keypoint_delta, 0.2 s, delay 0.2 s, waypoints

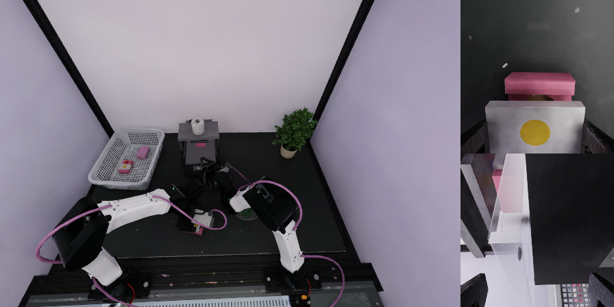R -104 705 543, -54 3 84, 1 100 -3, 63. L -122 801 306, 22 97 -1, -20 4 -98, 53. Camera 847, 2 76 65, 100 -2 0

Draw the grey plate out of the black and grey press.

R498497509501488499499497503 L500500500501500506499500493
